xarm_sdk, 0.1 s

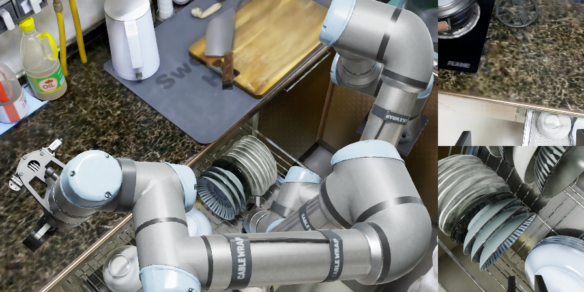R 211 66 -36, 53 -35 -77, -30 77 -56, 19. L 375 483 420, 49 1 -87, 1 -100 -1, 88. Camera -149 730 1337, 32 -49 -81, -83 -55 0
right.set_servo_cartesian([211.0, 65.7, -35.8, -144.2, 17.9, -146.0])
right.set_gripper_position(189)
left.set_servo_cartesian([374.9, 483.0, 420.0, -179.4, -29.7, 0.3])
left.set_gripper_position(850)

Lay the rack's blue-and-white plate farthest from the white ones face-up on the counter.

right.set_servo_cartesian([314.2, 39.4, -73.9, -148.3, 20.0, -170.0])
right.set_gripper_position(188)
